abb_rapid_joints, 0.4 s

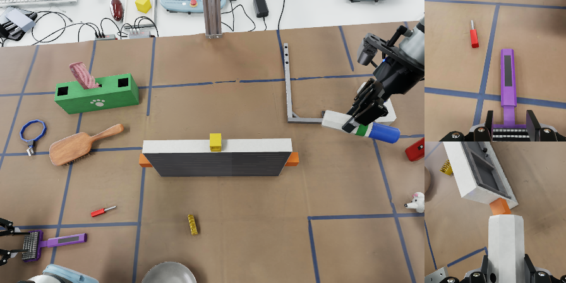R joints 72 -78 91 -77 -72 -83, 491 -303 241, -31 42 -85, 80 -37 -48, 39. L joints -19 -93 -132 -80 75 159, 265 528 69, 7 -61 -79, -99 -11 0, 39. Camera 203 -18 813, 41 4 -91, -2 -100 -6
T_ROB_R: MoveAbsJ [72.0,-78.5,91.1,-76.6,-72.1,-83.1], vmax, fine, tool0;
T_ROB_R: g_MoveTo 39.0;
T_ROB_L: MoveAbsJ [-18.7,-92.9,-132.0,-79.9,75.1,159.4], vmax, fine, tool0;
T_ROB_L: g_MoveTo 39.1;

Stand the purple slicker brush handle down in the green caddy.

T_ROB_R: MoveAbsJ [58.7,-61.4,77.1,-62.7,-62.3,-34.1], vmax, fine, tool0;
T_ROB_R: g_MoveTo 0.3;
T_ROB_L: MoveAbsJ [-18.7,-93.0,-132.0,-79.8,75.1,159.4], vmax, fine, tool0;
T_ROB_L: g_MoveTo 39.7;
